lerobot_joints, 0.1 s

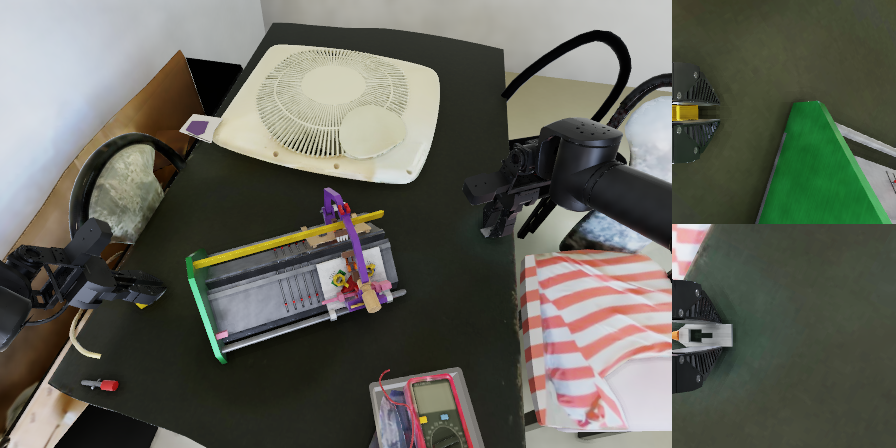R joints -87 -38 110 -50 -13 4 71, 596 -356 16, 1 -5 -100, 99 15 0, 21. L joints -90 65 -113 -65 51 10 -53, 535 405 26, 26 -44 -86, -86 -51 0, 14. Camera 142 78 750, 57 -8 -82, -13 -99 0
{"right_j1.pos": -87.3, "right_j2.pos": -38.4, "right_j3.pos": 110.1, "right_j4.pos": -50.1, "right_j5.pos": -13.2, "right_j6.pos": 3.8, "right_j7.pos": 70.8, "right_grip.pos": 20, "left_j1.pos": -90.2, "left_j2.pos": 64.9, "left_j3.pos": -112.8, "left_j4.pos": -65.3, "left_j5.pos": 51.2, "left_j6.pos": 10.3, "left_j7.pos": -52.9, "left_grip.pos": 13}

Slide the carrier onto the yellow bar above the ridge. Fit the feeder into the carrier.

{"right_j1.pos": -88.5, "right_j2.pos": -40.1, "right_j3.pos": 109.9, "right_j4.pos": -53.9, "right_j5.pos": -13.3, "right_j6.pos": 6.1, "right_j7.pos": 70.7, "right_grip.pos": 0, "left_j1.pos": -91.3, "left_j2.pos": 65.7, "left_j3.pos": -112.6, "left_j4.pos": -66.6, "left_j5.pos": 50.7, "left_j6.pos": 11.5, "left_j7.pos": -53.3, "left_grip.pos": 0}
